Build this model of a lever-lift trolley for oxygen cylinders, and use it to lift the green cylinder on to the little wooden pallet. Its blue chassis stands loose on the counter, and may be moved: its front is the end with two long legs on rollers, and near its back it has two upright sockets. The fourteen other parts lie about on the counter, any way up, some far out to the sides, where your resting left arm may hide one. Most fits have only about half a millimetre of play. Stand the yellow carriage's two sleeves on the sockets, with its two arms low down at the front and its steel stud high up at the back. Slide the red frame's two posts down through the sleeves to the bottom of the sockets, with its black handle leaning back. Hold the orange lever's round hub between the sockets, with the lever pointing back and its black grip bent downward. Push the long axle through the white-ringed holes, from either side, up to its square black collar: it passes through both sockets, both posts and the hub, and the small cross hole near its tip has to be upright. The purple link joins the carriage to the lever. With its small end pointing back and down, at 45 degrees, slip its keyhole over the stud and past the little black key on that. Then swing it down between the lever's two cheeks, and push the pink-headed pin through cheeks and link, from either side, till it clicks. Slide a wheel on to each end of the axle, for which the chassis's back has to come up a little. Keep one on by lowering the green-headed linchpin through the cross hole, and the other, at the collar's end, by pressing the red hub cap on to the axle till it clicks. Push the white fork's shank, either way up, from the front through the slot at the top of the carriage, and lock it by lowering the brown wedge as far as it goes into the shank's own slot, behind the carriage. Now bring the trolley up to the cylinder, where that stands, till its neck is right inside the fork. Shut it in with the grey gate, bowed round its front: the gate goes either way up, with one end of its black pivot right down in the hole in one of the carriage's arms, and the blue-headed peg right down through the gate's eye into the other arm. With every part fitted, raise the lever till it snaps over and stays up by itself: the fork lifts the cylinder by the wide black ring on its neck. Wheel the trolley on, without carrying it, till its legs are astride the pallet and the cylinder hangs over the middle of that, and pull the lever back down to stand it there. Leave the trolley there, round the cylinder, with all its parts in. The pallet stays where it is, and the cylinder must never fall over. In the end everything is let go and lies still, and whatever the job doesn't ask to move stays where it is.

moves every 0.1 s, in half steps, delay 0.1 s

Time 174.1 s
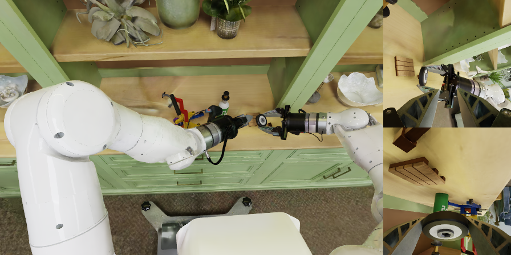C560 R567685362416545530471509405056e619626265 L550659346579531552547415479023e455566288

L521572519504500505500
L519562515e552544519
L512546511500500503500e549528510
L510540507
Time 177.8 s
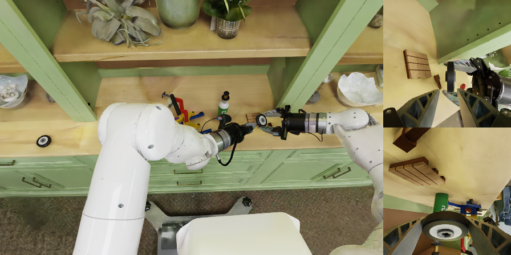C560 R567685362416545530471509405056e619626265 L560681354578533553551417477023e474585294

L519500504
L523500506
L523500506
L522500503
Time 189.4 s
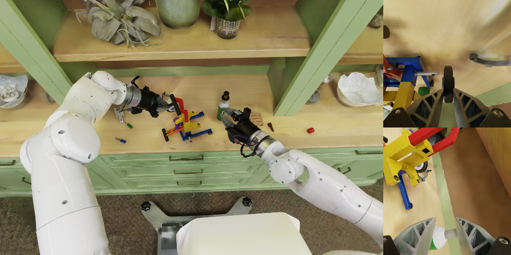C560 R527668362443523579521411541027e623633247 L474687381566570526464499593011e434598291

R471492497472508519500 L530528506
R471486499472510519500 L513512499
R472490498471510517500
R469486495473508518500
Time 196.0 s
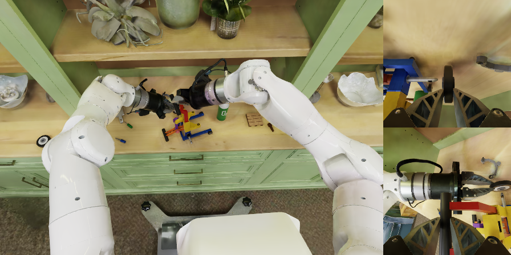C560 R481652358426562525567569526015e595624290 L479691383567570525464500593012e438605293

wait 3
R505500503499500502490
R508496506499500504490
R513494506498502506490
R513492506498502506490
R511490505498500506490
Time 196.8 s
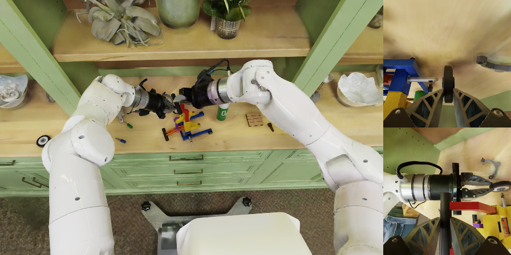C560 R483652359425561525566571525015e596624289 L479691383567570525464500593012e438605293

R508488503497500508490
R505490503497500505490e510490500
R502494501e507488500
R498494499
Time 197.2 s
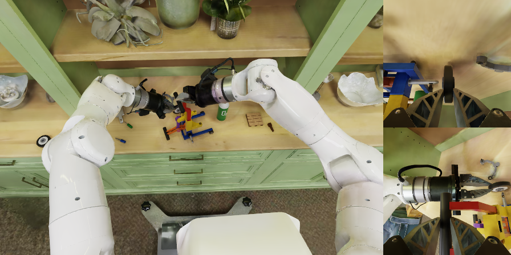C560 R485651360423559524564574524015e597624288 L479691383567570525464500593012e438605293

R498494499
R498492499
R498492499
R497492498
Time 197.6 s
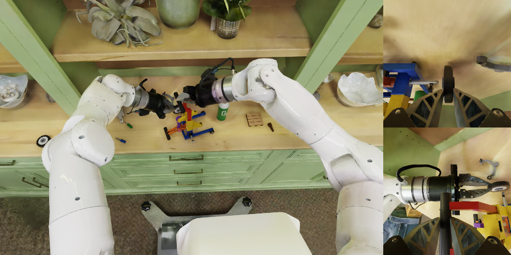C560 R485652360423559524564573523015e597623289 L479691383567570525464500593012e438605293

R497492498
R497492498
R497492498
R497492498
R497492498
R497494500
R499494502
R499496502
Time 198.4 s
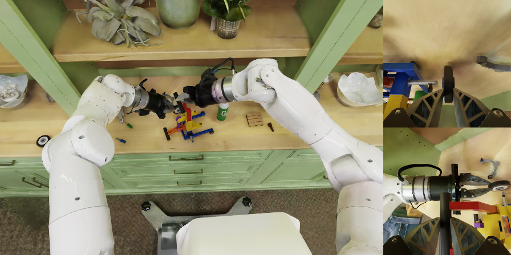C560 R485651360423559523563574523015e597623289 L479691383567570525464500593012e439605293

R499496502
R499496502
R499496502
R499496502
R499496502
R499496502
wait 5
L503502502497500505490
L507504505495500511490
L509502504495500511490
L507502505496500509490
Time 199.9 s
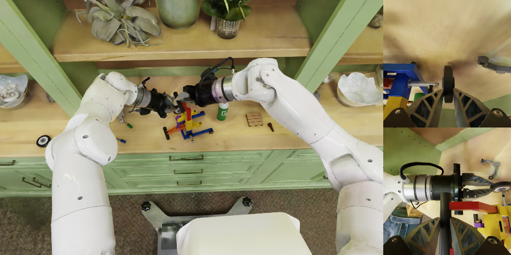C560 R485651360423559523563574524015e597623289 L481692383563574523464502593012e441604293

L502500504498500506490
hold
L496502499
L496504499
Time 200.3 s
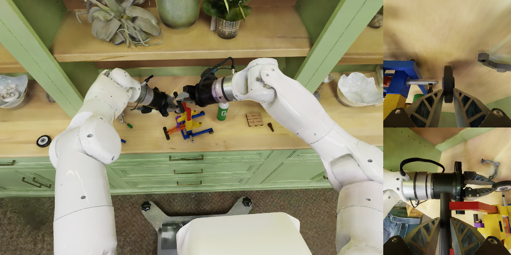C560 R485651360423559523563574524015e597623289 L481691384561576523464501593012e442604294

L497504500
L497502500
L497504500
L497504498
L498504496
L498504499
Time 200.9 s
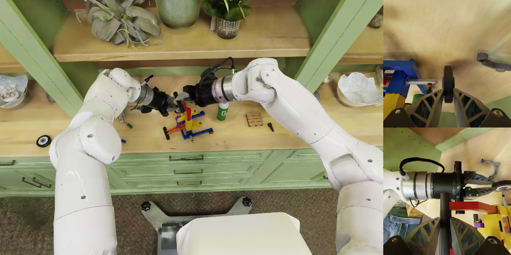C560 R485651360423559523563574524015e597623289 L482692383562576522464502593012e442604294

L496502502
L497502500
L500504497
L500504497
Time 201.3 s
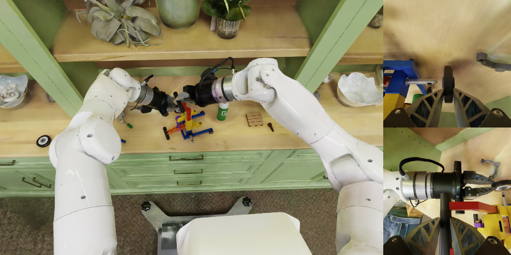C560 R485651360423559523563574524015e597623289 L481691384561576523464501593012e442603294

L498504499
L497504500
L497502500
L498504499
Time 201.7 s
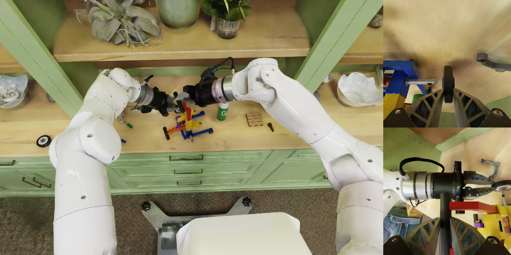C560 R485651360423559523563574524015e597623289 L481691384561576523464501593012e442603294

L500504497
L498504499
L498504499
L497502500
L498504499
L498504499
L500504497
L500504497
L498504499
L496500502
hold
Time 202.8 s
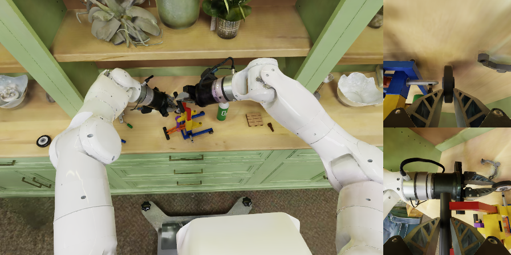C560 R485651360423559523563574524015e597623289 L481691384561576523464501593012e442604294

L498504499
L500504497
L500504497
hold
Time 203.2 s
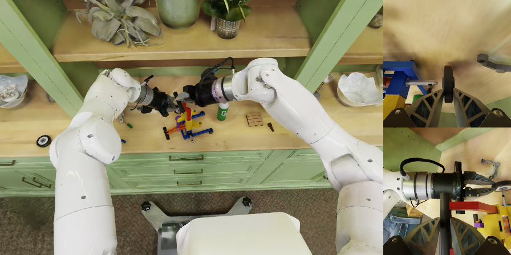C560 R485651360423559523563574524015e597623289 L481692383561576522464501593012e442604294

hold
hold
L499500494502502501490
L501500488
L503498482
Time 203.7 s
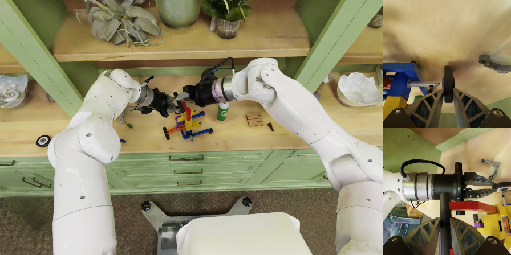C560 R485651360423559523563574524015e597623289 L482692382561576522465501594012e441602294

L503498482
L504498483
L505500482
L507502480
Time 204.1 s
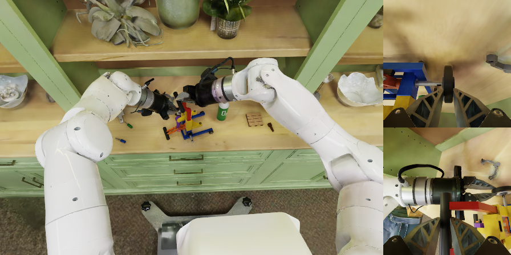C560 R485651360423559523563574524015e597623289 L482692379561576523465500594012e439596293

L507502480
L505502486
L504502488
L505502486
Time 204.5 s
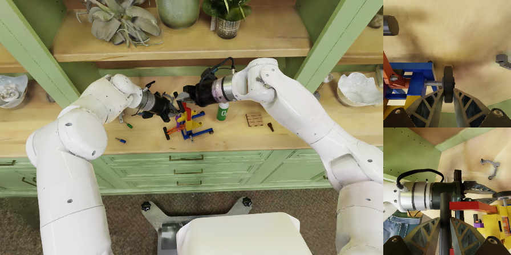C560 R485651360423559523563574524015e597623289 L483692377561576523465500594012e438593292

L505502486
L505502486
L505502486
L504502488
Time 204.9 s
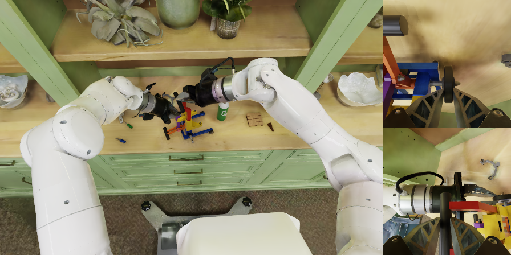C560 R485651360423559523563574524015e597623289 L484692375561576523465500594012e437591292

L502502494
hold
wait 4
L500502497500500497514
L500502497500500497508
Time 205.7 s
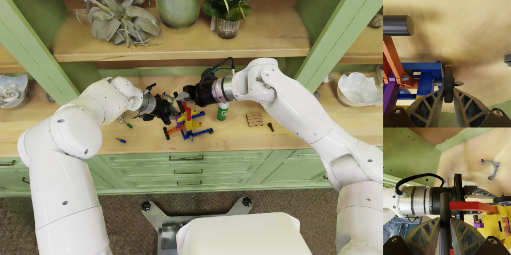C560 R485651360423559523563574524015e597623289 L484692374561576522465501594012e437590292

L501500498500500500505
L502496501
L500496503
hold
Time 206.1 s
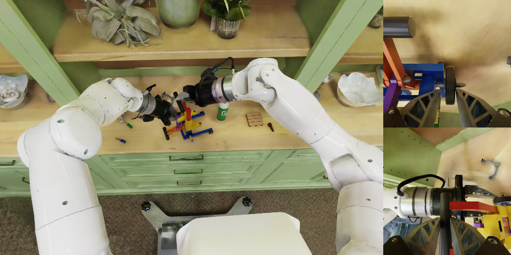C560 R485651360422559523563574524015e597623289 L484692374562576522465501594019e436590291

L491488499
L483478496
L473466493
L467460492
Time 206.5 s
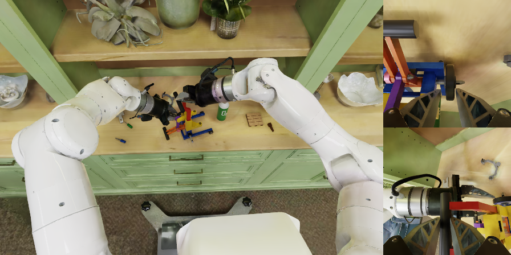C560 R485651360422559523563574524015e597623289 L482690373562576522465501594019e435589291

L479472495
L492488501
hold
hold
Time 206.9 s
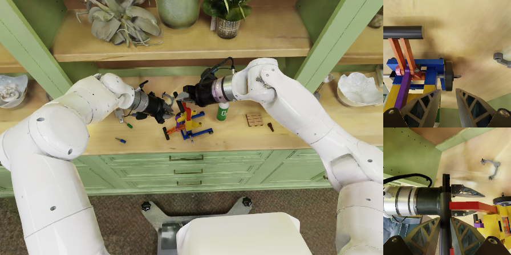C560 R485651360423559523563574524015e597623289 L479685372562576522465501594019e433585289

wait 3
L469502493499504512540
L440504485501508523540
L455500491503506517540
L458500490502506518524
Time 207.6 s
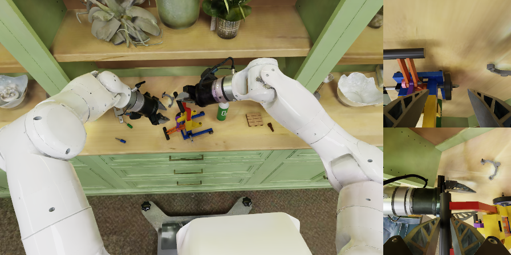C560 R485651360423559523563574524015e597623289 L471686370554581521469497595064e433582288

L441506483502508526512
L446502489502506521500
L448502488502508521500
L438504484502510526500
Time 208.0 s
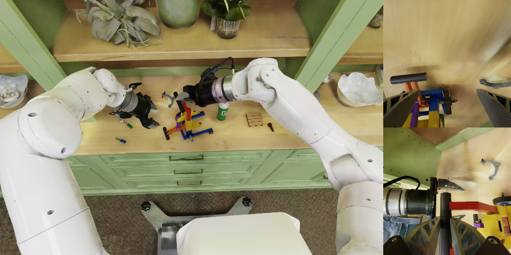C560 R485651360423559523563574524015e597623289 L461687367543588519474492596075e434578287

L448500488502508521500
L448502488502506521500
L437506483502508526500e524472497
L447502485502508521500e523476499
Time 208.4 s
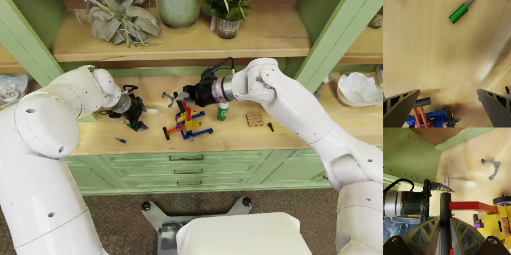C560 R485651360423559523563574524015e597623289 L448689364527595518483486598076e436573286

L444502486501508523500
L437504483502508526500
L448502488502506521500
L447502485501508523500
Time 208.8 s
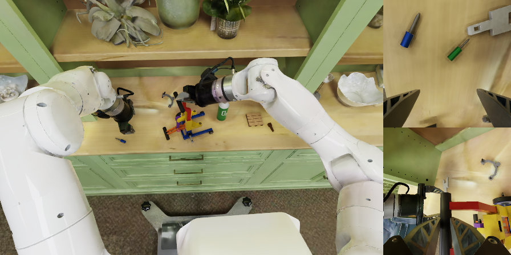C560 R485651360423559523563574524015e597623289 L436689361513598518491483598076e439569285

L435504484502510528500
L447504485502508521500
L447502485501506520500
L437502483502508526500
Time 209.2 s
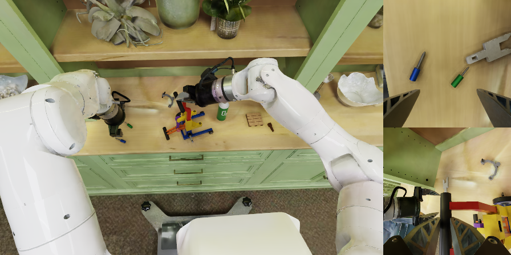C560 R485651360423559523563574524015e597623289 L424690358497598519500481598076e442566285

L449502486501508523500
L448504483501508523500
L435504484502508526500
L447504482501506520500
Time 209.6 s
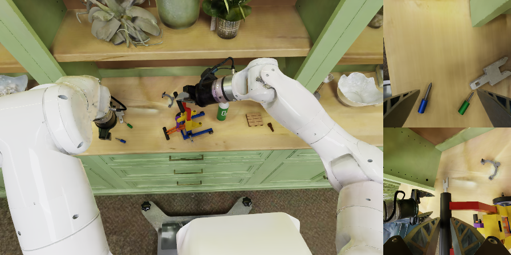C560 R485651360423559523563574524015e597623289 L414691355483596521508480598076e445565285

L447502485502508521500e529500508
L437504483502510526500e534504511
L445506481498508523500
L446508479500506522500
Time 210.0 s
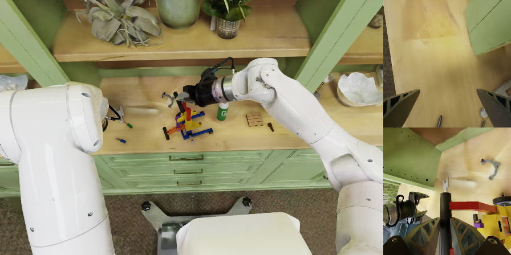C560 R485651360423559523563574524015e597623289 L401691353469592524517481597076e450565286

L437506483502508526500
L446508479500508522500
L448508481500508522500
L437506483502508526500
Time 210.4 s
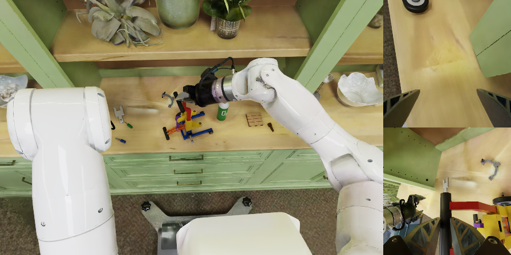C560 R485651360423559523563574524015e597623289 L388692350454584528526483595076e453568288

L448508481500508522500
L449510479500508522500
L438508481502508526500
L447510478498506520500
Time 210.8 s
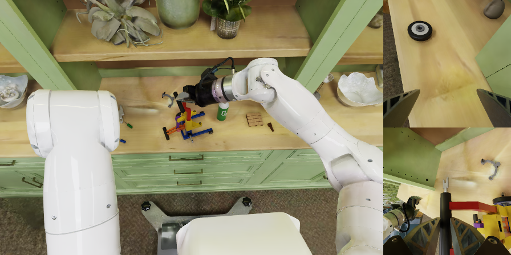C560 R485651360423559523563574524015e597623289 L376693347441574532534487593076e454573291

L446510479498508520500
L435506484502510526500
L446512479501506520500e504544515
L448514481499506519500e502548514
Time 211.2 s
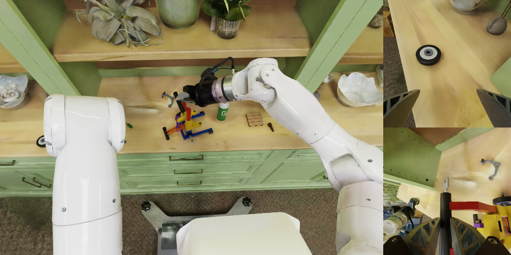C560 R485651360423559523563574524015e597623289 L364694343433565536540492591076e453580293

L445506488500508522500
L449508486499506519500
L462508488501504513500
L472510495500504507500
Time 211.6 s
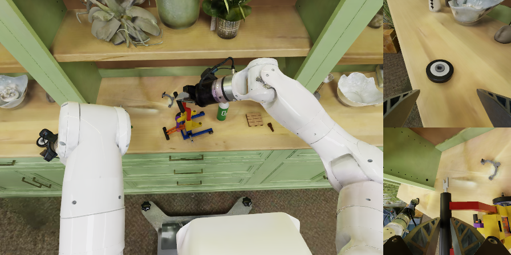C560 R485651360423559523563574524015e597623289 L355695342427556539545497589076e452587295

L474510499500502507500
L477508501501502506500
L483508500
L483504500499502504500
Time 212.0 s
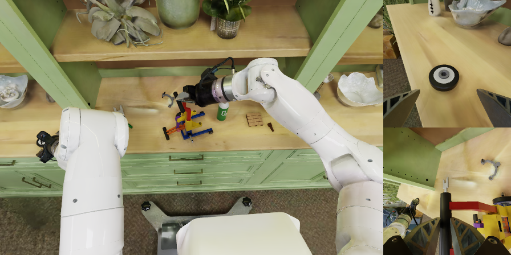C560 R485651360423559523563574524015e597623289 L351696342425553540547498588076e450592295

L484506501
L488508499
L486506500500500503500
L490504500
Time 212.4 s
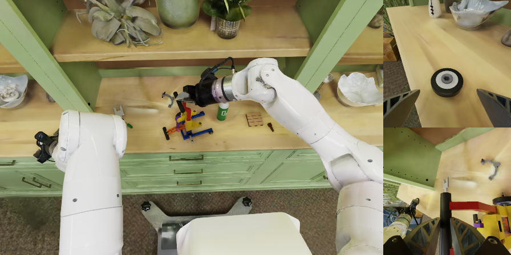C560 R485651360423559523563574524015e597623289 L348697342424551541547499588076e448594295

L496504499
hold
hold
hold
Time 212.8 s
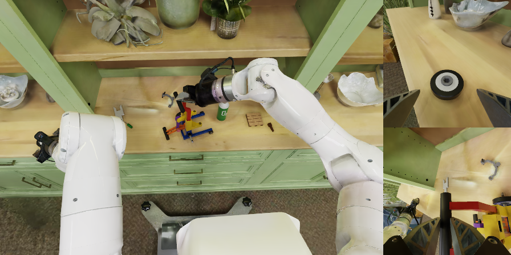C560 R485651360423559523563574524015e597623289 L347698342424551541547500588076e447596295

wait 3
L487510505
L476518510
L475520512
L485512507
L490508508
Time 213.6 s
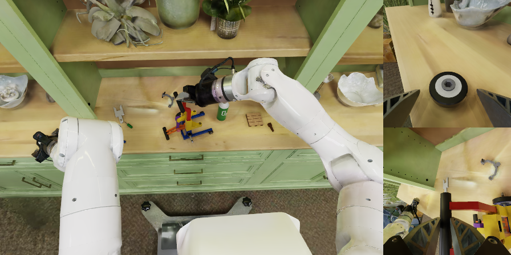C560 R485651360423559523563574524015e597623289 L343701344424550541547500588076e445600295

L488508506
L488510506
L488510506
L492506504
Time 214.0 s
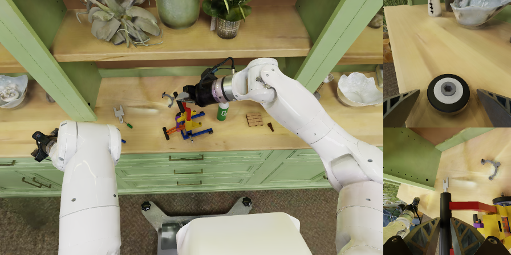C560 R485651360423559523563574524015e597623289 L340703346424551541547500588076e443602294

L492504504
L491506506
L491508506
L496504502500500500460
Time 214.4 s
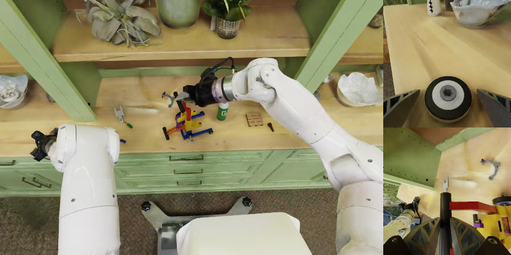C560 R485651360423559523563574524015e597623289 L339703347424551541547500588076e442604294

L500502500500500500460
L502500501500500500460
L500500500498500499460
L502500501500502500460
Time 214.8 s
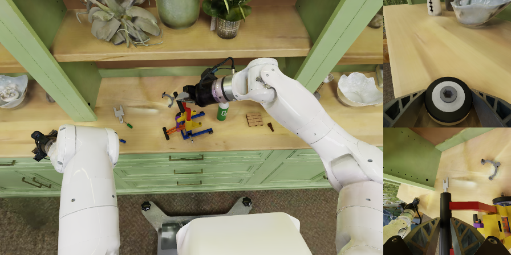C560 R485651360423559523563574524015e597623289 L338704347424551541547500588056e442605294

L502500501500502500460
hold
hold
hold
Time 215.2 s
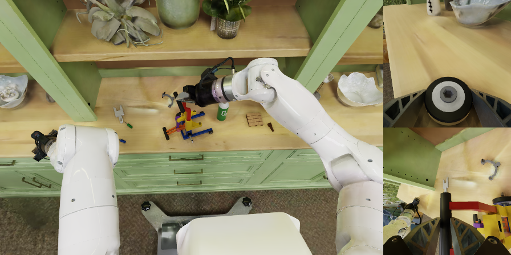C560 R485651360423559523563574524015e597623289 L338704347424551541548500588056e442604294

hold
L507476500501498498490
L513454499502496497490
L538452505508486489490
L562470502511478481490
L550490508508486486490
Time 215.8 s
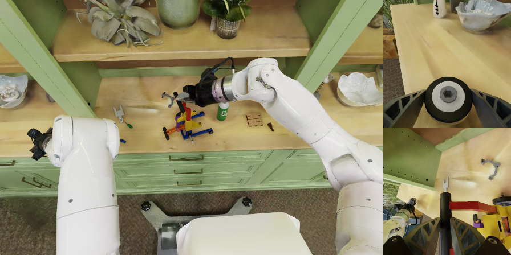C560 R485651360423559523563574524015e597623289 L344696345424555535538494592056e445595294

L553496508509486484490
L566498497510478478490
L584496505513478475490
L584496505514476476490e528454495
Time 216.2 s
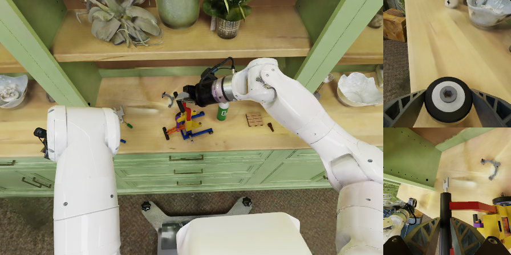C560 R485651360423559523563574524015e597623289 L353695344426561529526485596056e448587294

L584498502514476476490e526458494
L583496504512478476490
L581498503512476476490
L583498504513476475490
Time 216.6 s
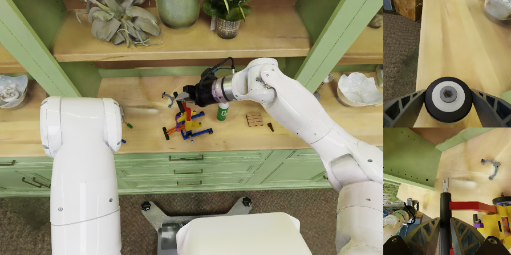C560 R485651360423559523563574524015e597623289 L370695342433572521501473596056e452577292

L584500502513476475490
L581498503513476478490
L582500501512476476490
L580500500513476475490
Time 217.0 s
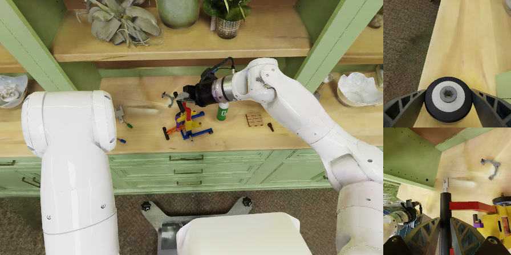C560 R485651360423559523563574524015e597623289 L383695341441579516481467593056e452571290

L579498502514476476490
L580500500513476475490e505474486
L582500501513476475490e505476486
L579496502512476476490
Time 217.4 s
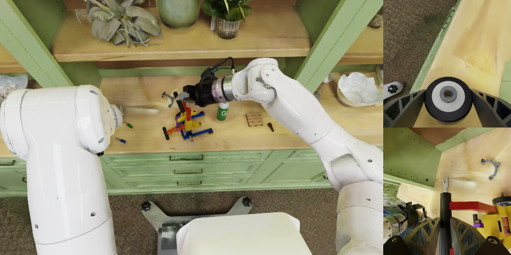C560 R485651360423559523563574524015e597623289 L399695340454588513456465582056e452564286

L582498501512476476490
L582498501513476478490
L582500498512476476490
L580498500512476476490
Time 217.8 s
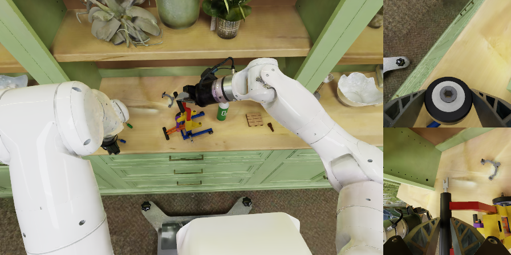C560 R485651360423559523563574524015e597623289 L414695339467593513436467569056e450560283

L579498502513476478490
L582498498513478475490
L583498497513478475490
L579496499512476476490
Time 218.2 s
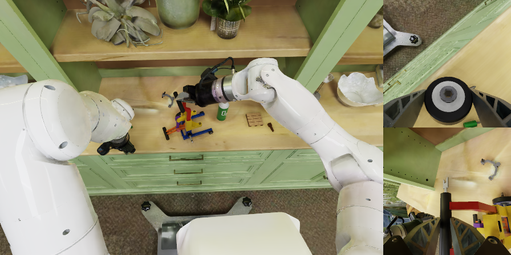C560 R485651360423559523563574524015e597623289 L429695338479596517419473553056e447557280

L582498498512476476490
L580496500512476476490
L583498497512476476490
L582496498513476475490
